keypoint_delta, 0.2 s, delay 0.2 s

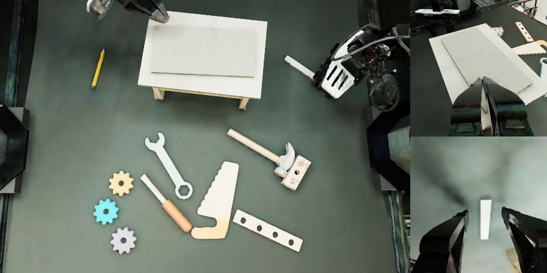R 269 690 287, -17 98 13, -59 0 -81, 42. L -73 523 331, 79 38 -49, -52 -1 -85, 0. Camera 711, 1 98 20, 100 -1 0

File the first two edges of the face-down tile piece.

R501516497498500494504500501 L500500500500500500500500500
